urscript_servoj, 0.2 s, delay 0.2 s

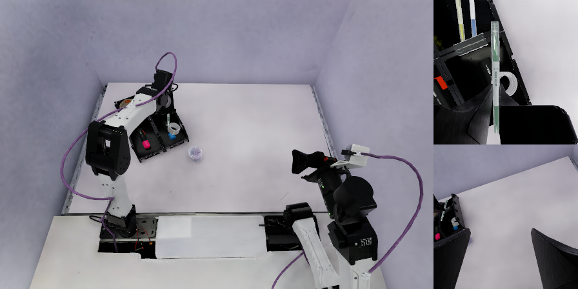R joints 9 11 55 -49 6 23, 136 -287 336, 100 4 -9, 1 -93 -38, 82. L joints -19 110 90 -34 -14 -19, 464 182 135, 62 5 -78, 9 -100 1, 8. Camera -183 2 942, 51 -3 -86, -2 -100 2
servoj([0.1578, 0.1978, 0.9533, -0.8508, 0.1034, 0.4035]) # right
rq_move(0) # right
servoj([-0.3383, 1.9188, 1.5790, -0.5910, -0.2427, -0.3325]) # left
rq_move(229) # left

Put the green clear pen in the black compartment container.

servoj([-0.1342, 2.2467, 2.0890, -0.6297, -0.1292, -0.1330]) # left
rq_move(255) # left
